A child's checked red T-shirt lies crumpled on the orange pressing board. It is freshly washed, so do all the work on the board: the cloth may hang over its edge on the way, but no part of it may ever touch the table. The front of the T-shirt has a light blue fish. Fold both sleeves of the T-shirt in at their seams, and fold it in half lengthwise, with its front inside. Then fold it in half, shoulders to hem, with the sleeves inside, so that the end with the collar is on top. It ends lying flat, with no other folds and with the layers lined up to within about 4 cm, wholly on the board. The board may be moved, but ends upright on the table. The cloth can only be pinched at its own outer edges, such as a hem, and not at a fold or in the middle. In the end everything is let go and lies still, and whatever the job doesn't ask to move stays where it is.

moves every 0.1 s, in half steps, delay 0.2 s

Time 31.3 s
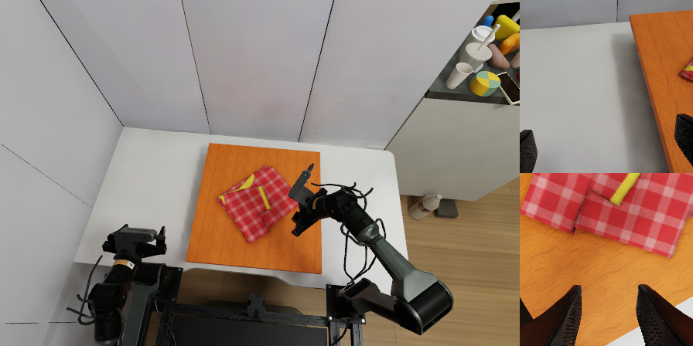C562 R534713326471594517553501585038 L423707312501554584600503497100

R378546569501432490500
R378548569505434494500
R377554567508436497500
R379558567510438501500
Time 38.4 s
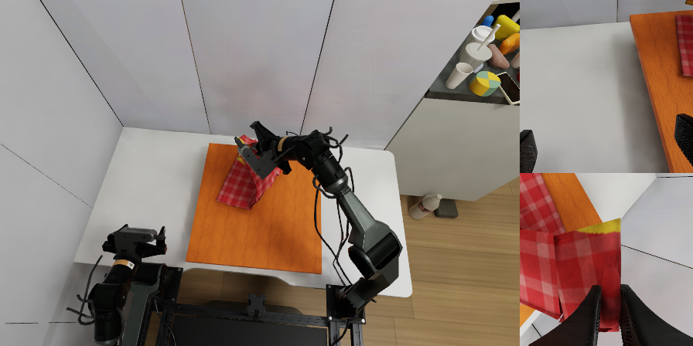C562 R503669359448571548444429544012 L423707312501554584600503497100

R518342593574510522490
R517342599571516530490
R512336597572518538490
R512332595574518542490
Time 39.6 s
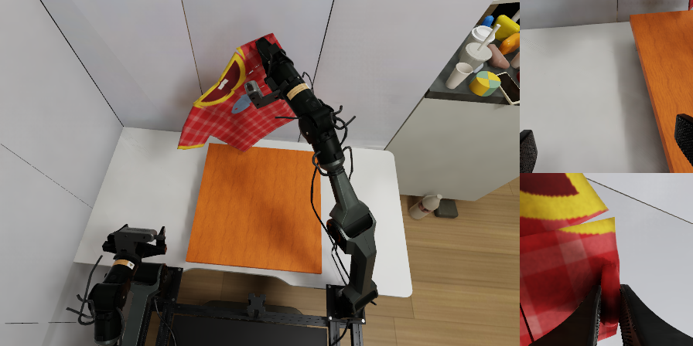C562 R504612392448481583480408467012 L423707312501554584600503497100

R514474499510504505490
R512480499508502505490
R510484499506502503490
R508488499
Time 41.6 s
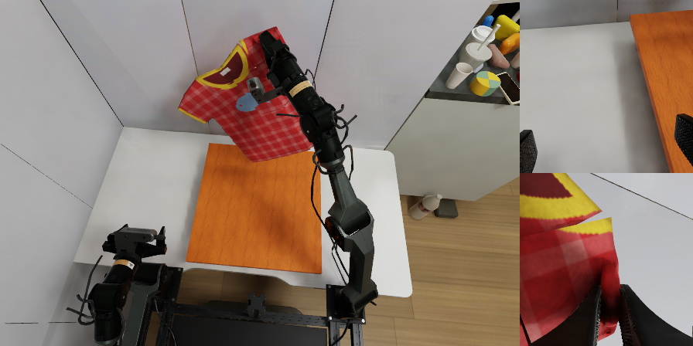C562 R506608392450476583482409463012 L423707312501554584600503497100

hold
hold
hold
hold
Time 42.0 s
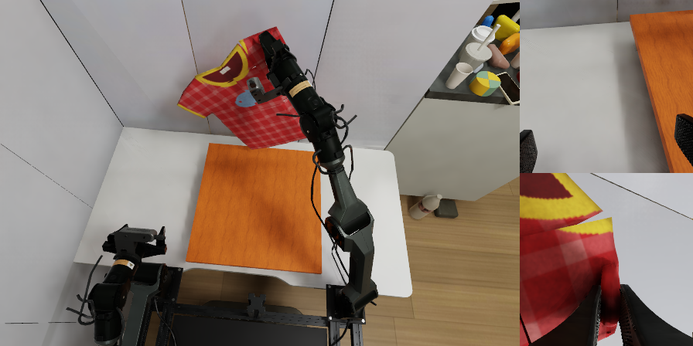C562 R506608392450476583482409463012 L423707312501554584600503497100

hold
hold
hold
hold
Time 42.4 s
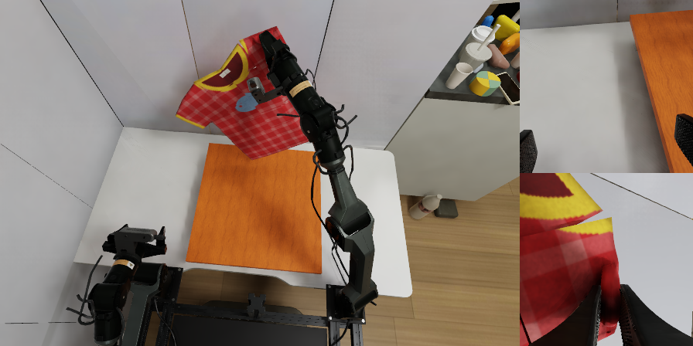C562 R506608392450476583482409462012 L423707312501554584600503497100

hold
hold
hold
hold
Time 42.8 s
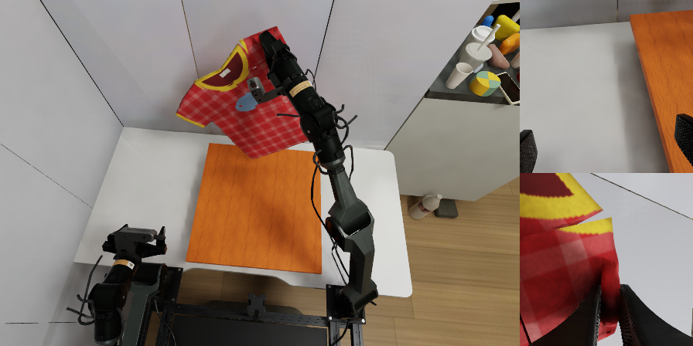C562 R506608392450476583482409462012 L423707312501554584600503497100

hold
hold
hold
hold
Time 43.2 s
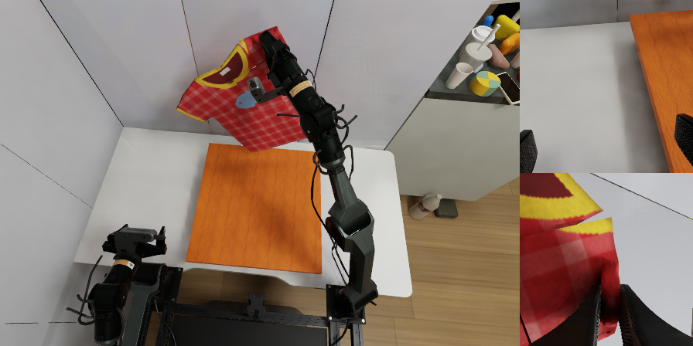C562 R506608392450476583482409462012 L423707312501554584600503497100

hold
hold
hold
hold
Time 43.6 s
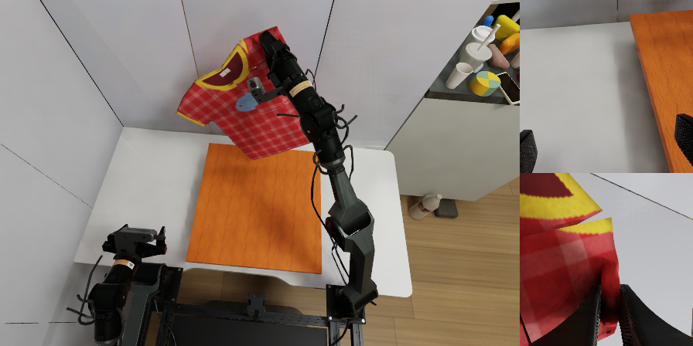C562 R506608392450476583482409462012 L423707312501554584600503497100

hold
hold
hold
hold
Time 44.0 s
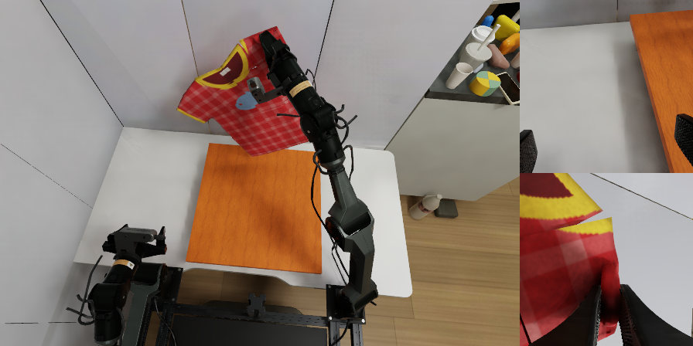C562 R506608392450476583482409462012 L423707312501554584600503497100

hold
hold
hold
hold
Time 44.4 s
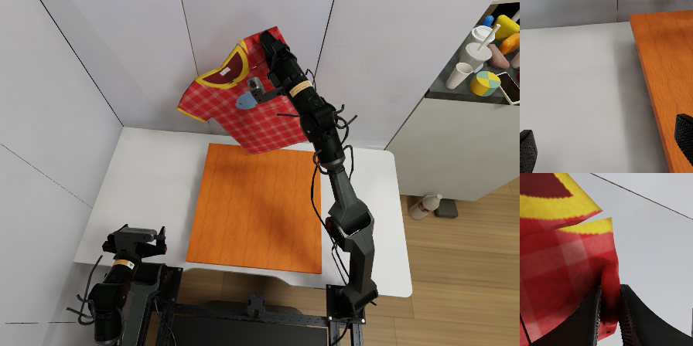C562 R506608392450476583482409462012 L423707312501554584600503497100

hold
hold
hold
hold
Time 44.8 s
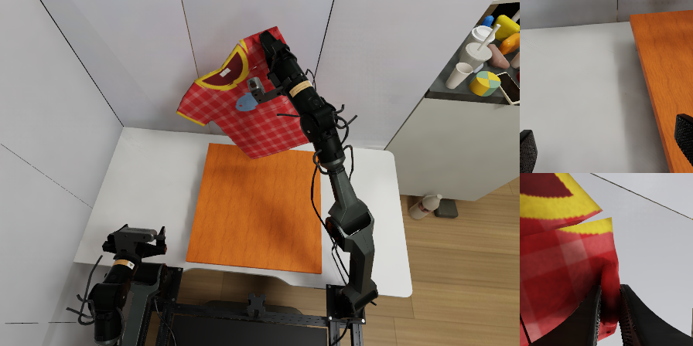C562 R506608392450476583482409462012 L423707312501554584600503497100

hold
R496520476483494491490
R492542451466488481490
R490578413445480465490
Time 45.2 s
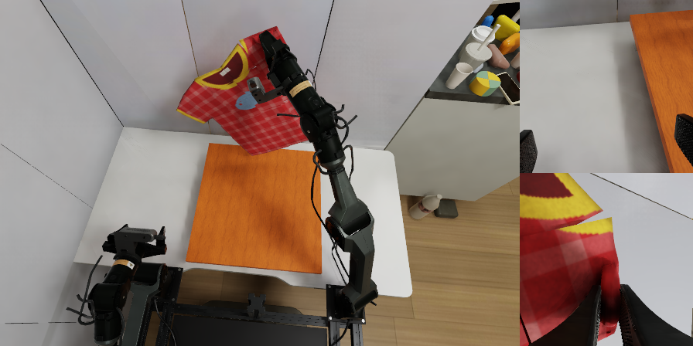C562 R506608392450477583482409463012 L423707312501554584600503497100

R488602381432474454490
R488624367426480456490
R494638366426488460490
R505644375435498470490
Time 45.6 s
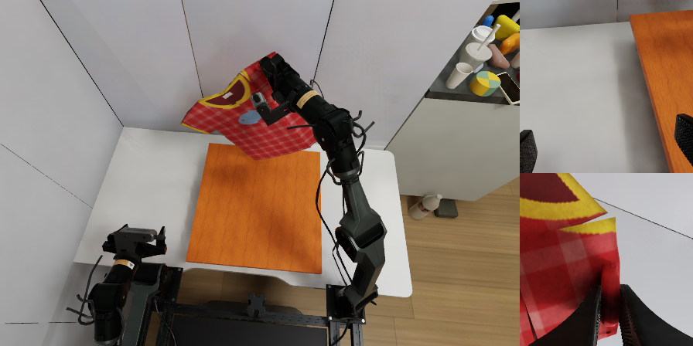C562 R506619378441511580467406488012 L423707312501554584600503497100

R516648388441506473490
R527648393450512480490
R535644397454516484490
R541642398457518488490
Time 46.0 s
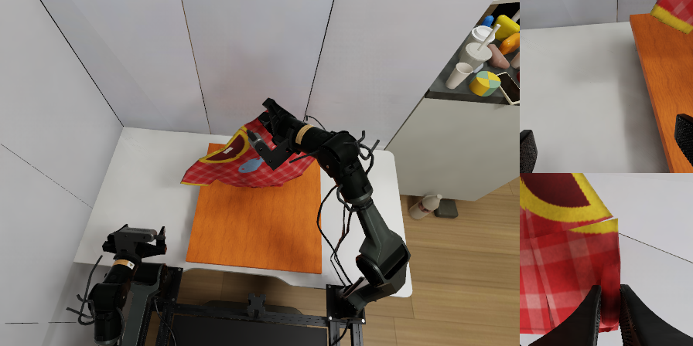C562 R508641356444548567451415520012 L423707312501554584600503497100

R543636400459520490490
R545636400461520491490
R548638401461522491490
R548642405461522489490
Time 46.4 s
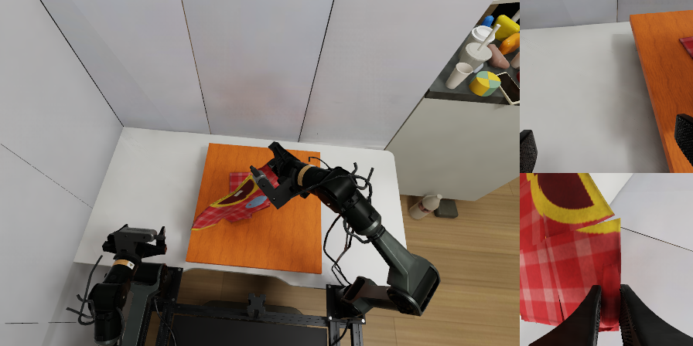C562 R515664337454568558448427545012 L423707312501554584600503497100

R548646409461522487490
R551652415460524483490
R551656419460526479490
R550660427460528475490
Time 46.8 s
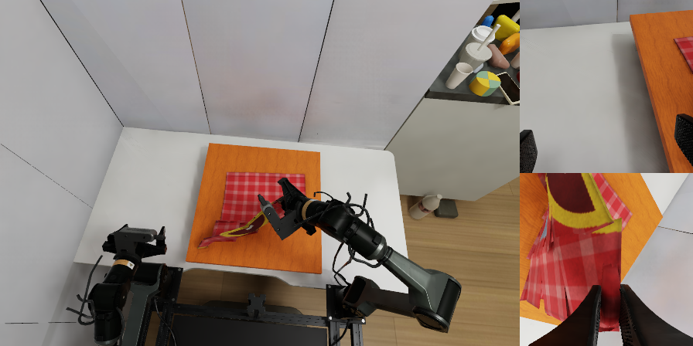C562 R523687321464581546451441565012 L423707312501554584600503497100

R548664432460528473490
R539650444468524477490
R526634456475518484490
R513608469483512489490
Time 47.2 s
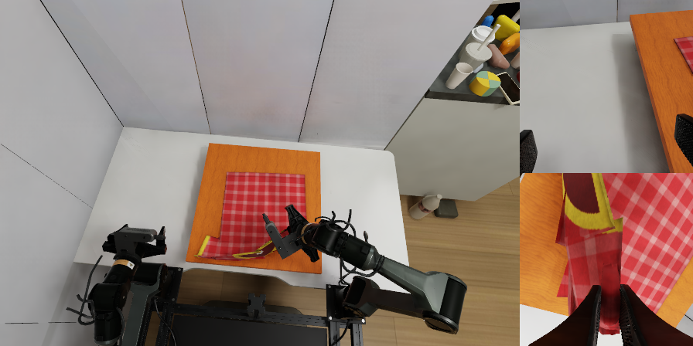C562 R532713309481593531456463582012 L423707312501554584600503497100

R506586477489508493490
R501554488494504497490
R499530494
R500514498
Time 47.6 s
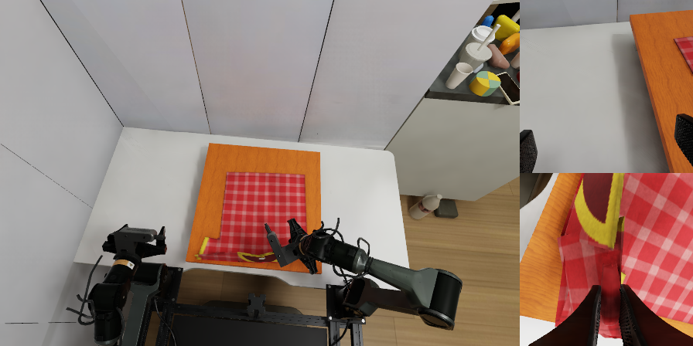C562 R535729304488596524461473588012 L423707312501554584600503497100

R500512498
R502512498
R502512498
R502510498
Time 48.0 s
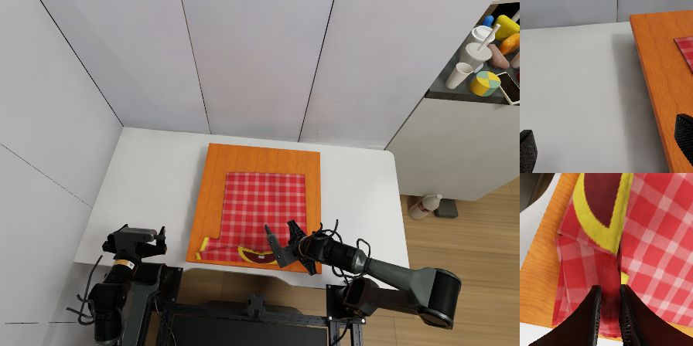C562 R534730304487596524461473588012 L423707312501554584600503497100

R500506498
hold
hold
hold
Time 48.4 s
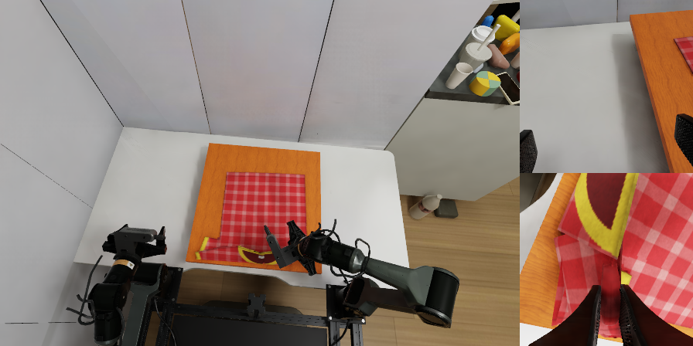C562 R535731303489597523461475588012 L423707312501554584600503497100

hold
hold
R500500500500500500529
R500500500500500500529
R500500500500500500522
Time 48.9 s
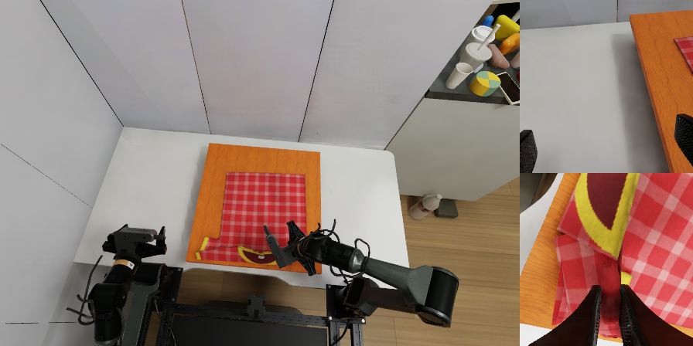C562 R535731303489597523461475589015 L423707312501554584600503497100

hold
hold
hold
hold
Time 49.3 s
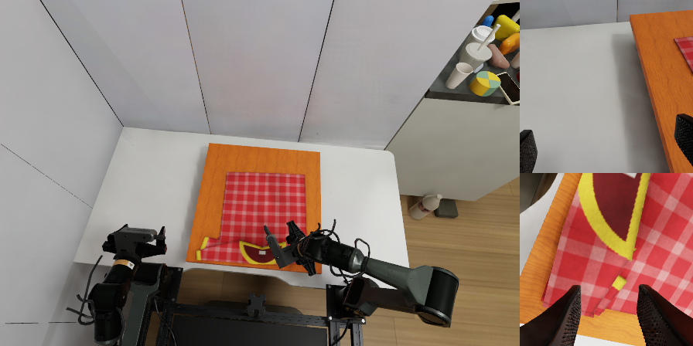C562 R535731303489597523461475589039 L423707312501554584600503497100

R503482494 L511500511492508503460
R507464487 L522502522484518505460
R510436495500504502500 L549504552467538513460
R512414505498510504500 L573502576455556518471
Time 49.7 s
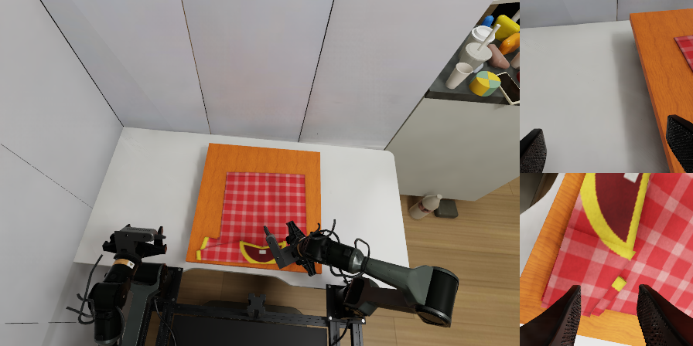C562 R534731303489597523460475588039 L423707312502556583600504495077

R513416533498518504500 L595506598448572523483
R515428555498524504500 L606510609446578527494
R517448583496528504500 L612520615452578526500
R519466599494530503500 L613526619458576526500
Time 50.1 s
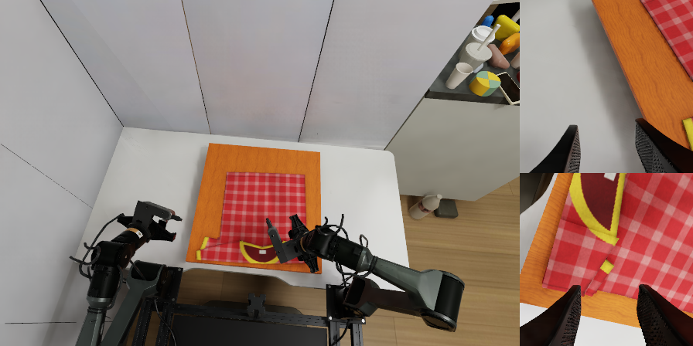C562 R535719305488596524467474591039 L434709324516578561593510463039

R520486613490528501500 L613534617468576521500
R519498621486528501500 L613538617473574518500
R519514631482524504500 L612546611479572514500
R520524639481522508500 L610550607483570510500
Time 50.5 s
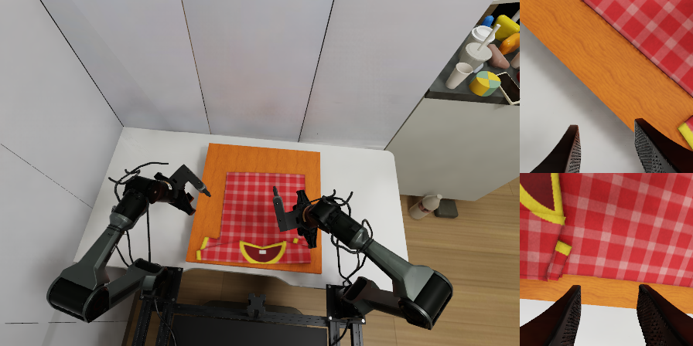C562 R537715323491597523484476596039 L451715344522593530567508427038

R518538641481518512500 L605558599486566505500
R518546641483514516500 L601564594490564503500
R516558637486510519500 L594570584492560501500
R514564637488506521500 L587574577494556499500
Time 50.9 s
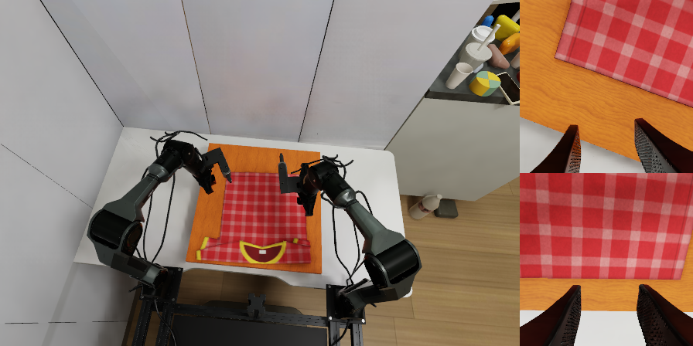C562 R540721346489598514498486599039 L468724363524596513535504406038

R510566620490502521500 L571574556494548497500
R509564602492500521500 L556572539492540497500
R508554568493498517500 L536546517494526497500
R506542546493498513500 L522522502494514499500
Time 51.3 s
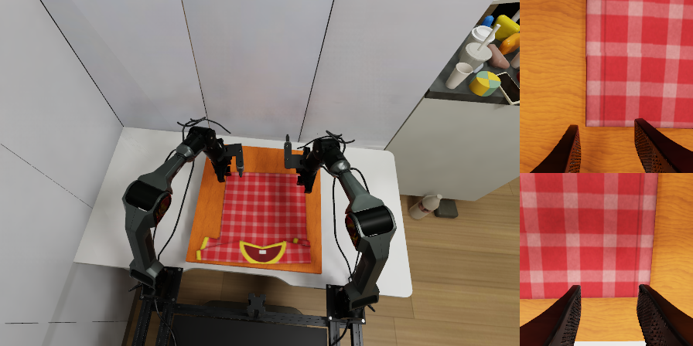C562 R542733367480598506504495600039 L481736377526597504507502400038

R502520524497498508500 L514504495496506498500
R501502514 L511498493
R501490506 L509500491
R503488506 L509502491
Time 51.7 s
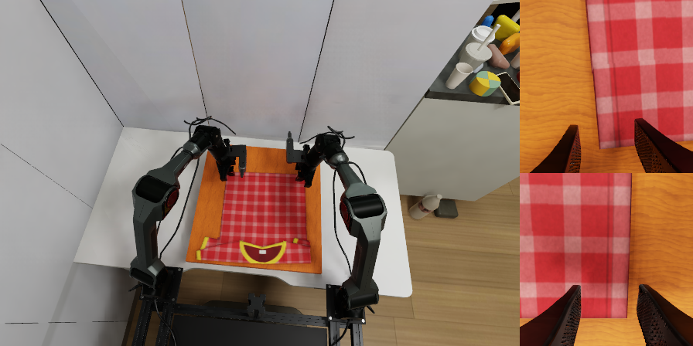C562 R543742375474597502504499600039 L483740379526596500499500400038

R504488504 L509502493
R504488504 L506502495
R504490502
R502492500
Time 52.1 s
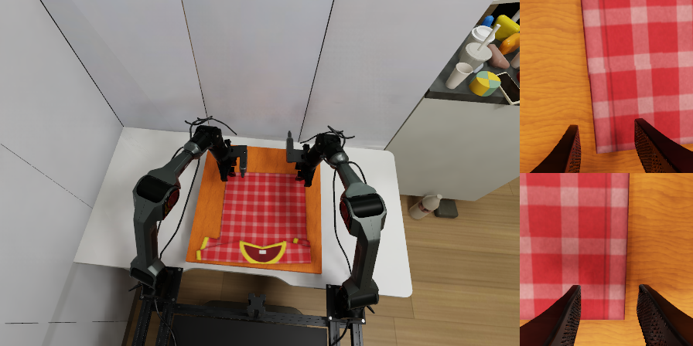C562 R543742375474596503503498600039 L484740378527596499499499400038

R500494498
R500496498
R500496498
hold
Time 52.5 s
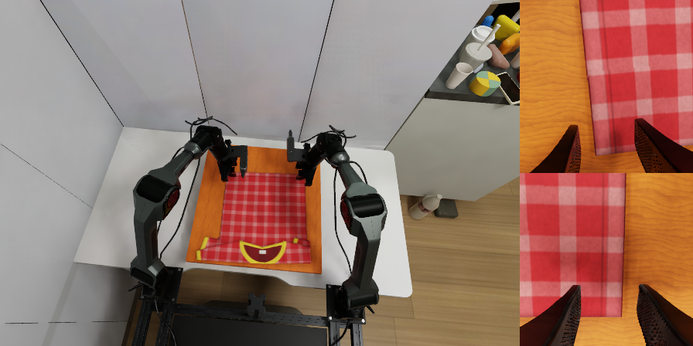C562 R543741376473596503503498600039 L484740378527596499499499400038

hold
R501500508 L500504504
R502502518502500502500 L501508506
R501526516496500500500 L501528506
R501554508488500499500 L498544504498500500500
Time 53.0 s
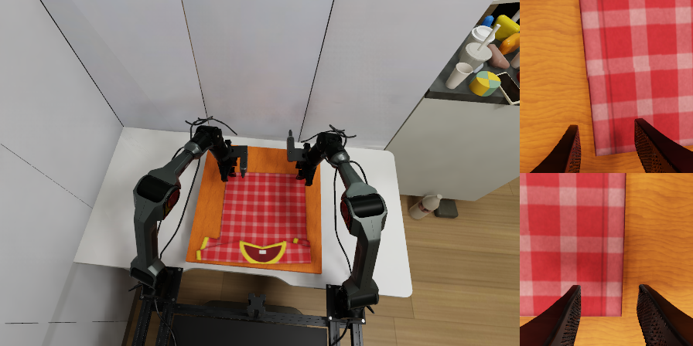C562 R543740376473596503503497600039 L484741378527596498499499400038

R500560500488500497500 L498544504
R500550496492500499500 L498538504
R500530498496500498460 L497522506500498500462
R500518500498500500460 L497510506502498500461
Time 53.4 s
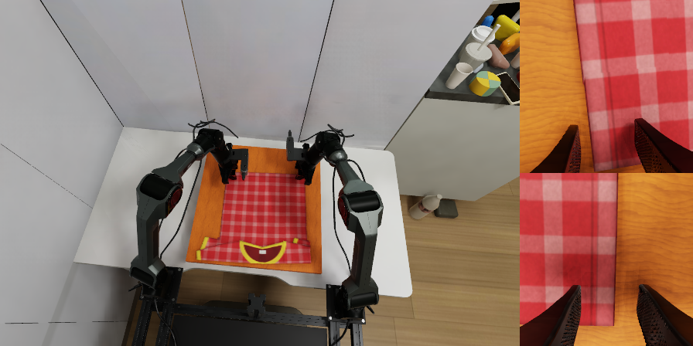C562 R543746378473596500503501600039 L485746378526596496497496400038

R500516498498500500475 L494506505502498500476
R500516498498502500489 L494508503500498500489
R500516500498502498489 L494508501500498500489
R502516498498502498489 L494508499500500502489
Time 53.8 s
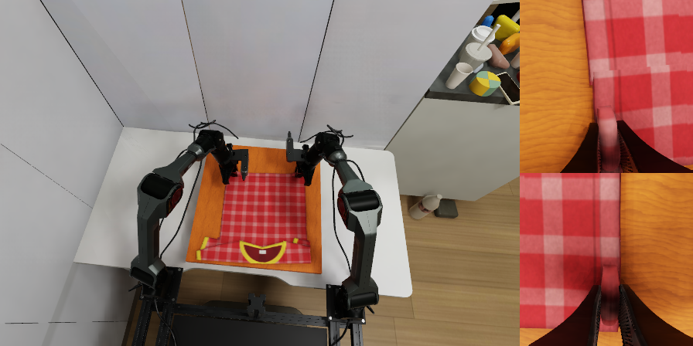C562 R543747377473596499503502600012 L485748379527596497498497400011

R502514498 L494506501
R500510500 L494506501
R500506500 L494506499
L496506498
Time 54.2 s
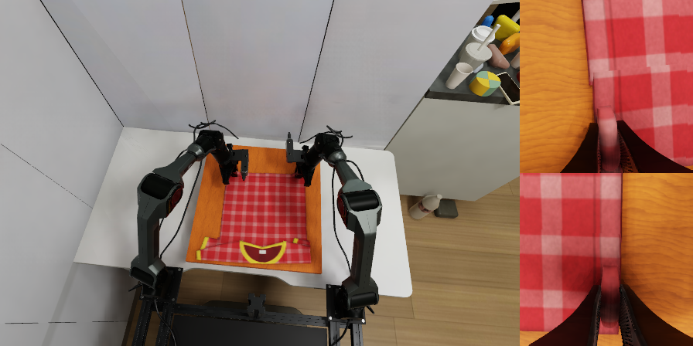C562 R543748377473596498503502600012 L485748379527596497498497400011

L496504500
L496504500
L496504500
L498504500
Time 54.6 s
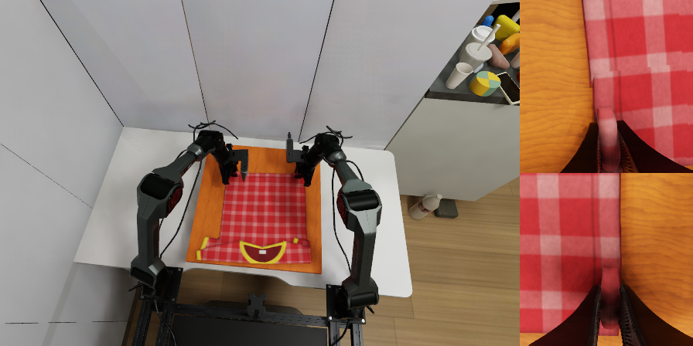C562 R543748377473596499504502600012 L485748379527596497498498400011

R501468506510500499490 L493470511508502499490
R499434512520502498490 L488436521518502500490
R498382526536504499490 L481382540534504499490
R495338537548504500490 L481332556550506496490
R494316545556504499490 L486302567560506493490
R494312547558504499490 L488292567562506493490
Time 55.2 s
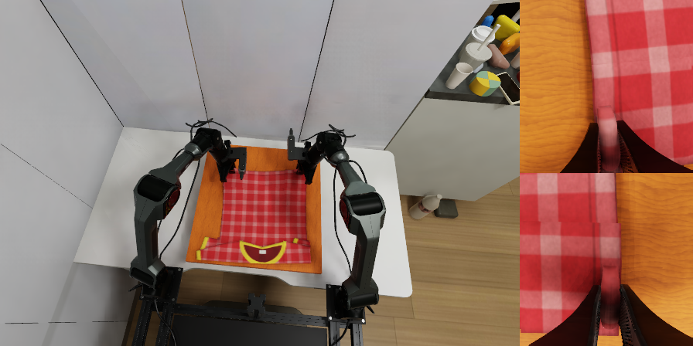C562 R544739379474596509505492600012 L483741381526596505496506400011

R495308553560504499490 L490294567560504493490
R497306556560504499490 L492296565560504493490
R500304564562502497490 L496296569562502493490
R502304568562502497490 L500296568562500493490
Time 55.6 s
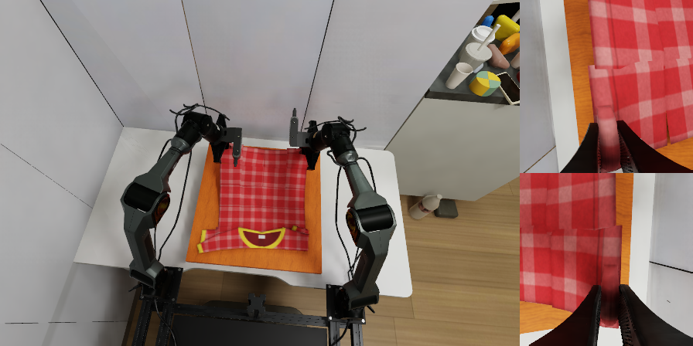C562 R543713387476590536506464593012 L481713392529590532493535407011

R504304572564500496490 L502294568564500492490
R504308572564500496490 L506300568564500494490
R506314568568500496490 L509308561568500494490
R503318562570498494490 L511312555574502494490
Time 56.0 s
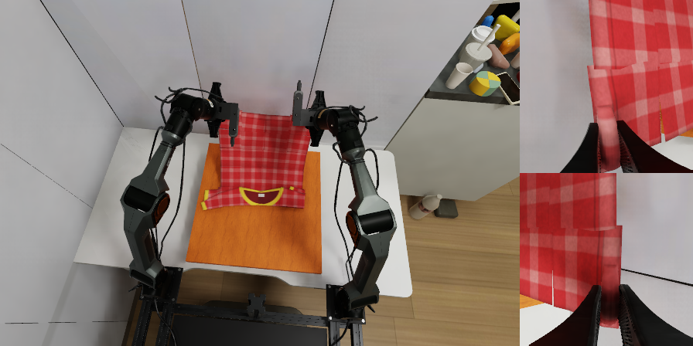C562 R544683399478573565506435576011 L480683405532574560494564424011

R503322554576498493490 L510314545580502491490
R502322546580498493490 L510312543584502491490
R501342536576500493490 L509328533580502491490
R501356530570500496490 L508342523573502490490
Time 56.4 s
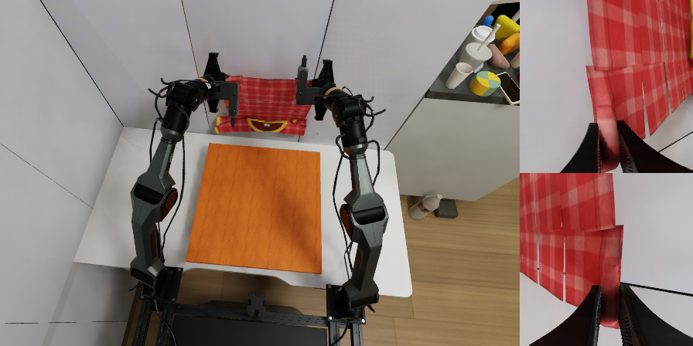C562 R544657410480546586503412548011 L482658416534547582495588452011

R500384520556500497490 L507372511559502491490
R499406512546498498490 L505396506547500492490
R500436502530500497490 L502424496532500493490
R502454496520500500490 L499442490522500494490
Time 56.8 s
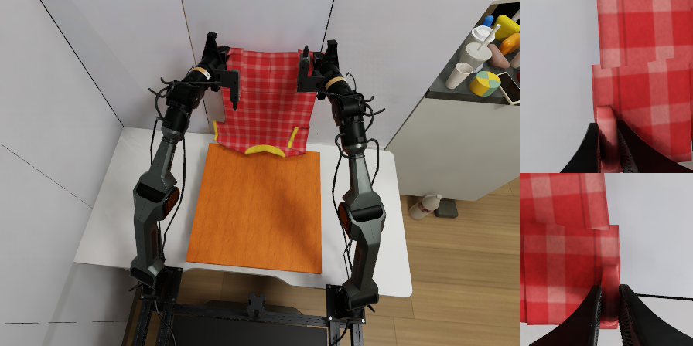C562 R544640417480517597500402517011 L483640422535517592496599484011

R501466494512500501490 L501452484514502495490
R501474494508500501490 L501458484512502495490
R503472490508500501490 L499458484510500495490
R503472490508500501490 L499458484509500493490
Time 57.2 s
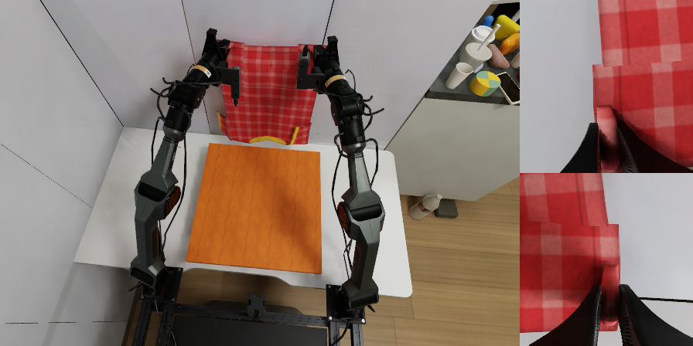C562 R544636418480510598499400510011 L483638424535510593496600491011

R503474490506500501490 L499464484507502493490
R503478492 L501478488504502496490
R503482492 L499482490
R502492496 L499484490
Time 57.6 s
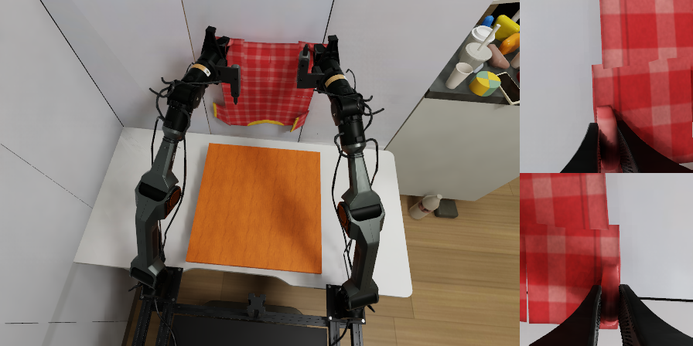C562 R544635418480508598500400508011 L483635423535507593497600493011

L499488492
R500504500 L500494496
R498508502
R498508502
